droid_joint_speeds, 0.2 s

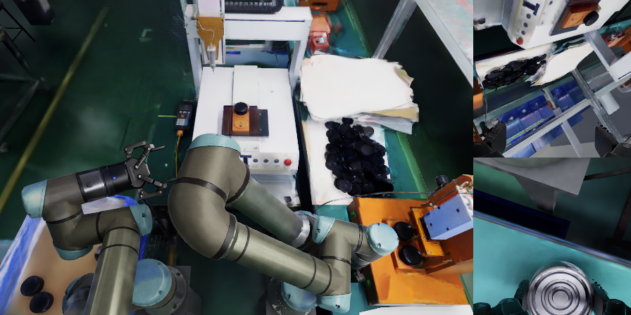R joints -13 -132 162 -120 -91 -30, 92 -391 20, 0 0 -100, 95 30 0, 62. L joints 103 -126 148 -163 -156 69, 277 159 369, 52 -81 -26, 79 33 51, 87. Camera -107 -27 993, 54 0 -84, 2 -100 1

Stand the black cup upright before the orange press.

[0.01, 0.08, 0.05, -0.13, 0.00, 0.01, 0.75, 0.00, 0.00, 0.00, 0.00, 0.00, 0.00, 0.00]
